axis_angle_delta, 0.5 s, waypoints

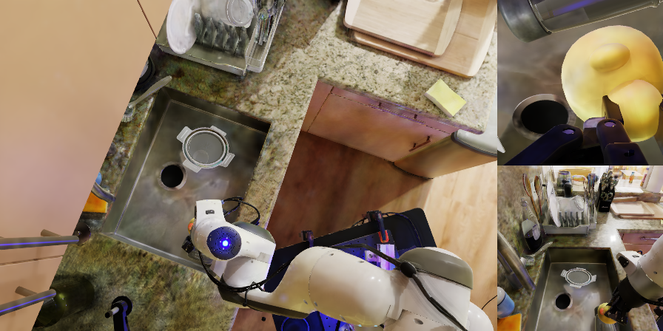R 318 444 240, 16 26 -95, -53 84 14, 25. Camera 274 299 1387, 16 -4 -99, -28 -96 0

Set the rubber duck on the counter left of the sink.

position: -10.0 7.7 1.0; rotation: -0.05 -0.03 1.00 22.0; gripper: 0.0
